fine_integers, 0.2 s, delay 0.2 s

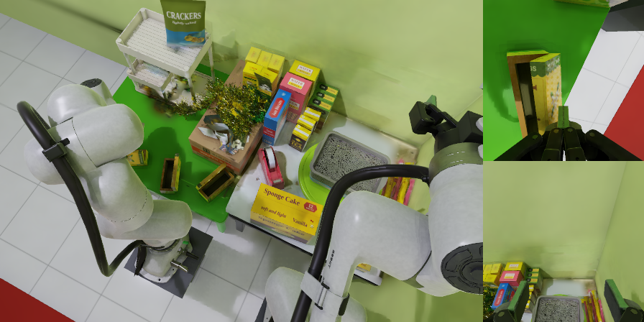R 370 -290 741, 91 0 -42, 0 -100 0, 91. L 192 553 73, -27 -15 -95, -84 -44 31, 0. Camera -68 -78 1239, 35 17 -92, 43 -90 0
36985,-28971,74141,26471,-87,16913,9080,19198,55277,7298,24450,-14803,-2244,31

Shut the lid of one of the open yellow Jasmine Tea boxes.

36987,-28977,74151,26483,-98,16908,9080,20428,55885,6738,25878,-15981,-839,40
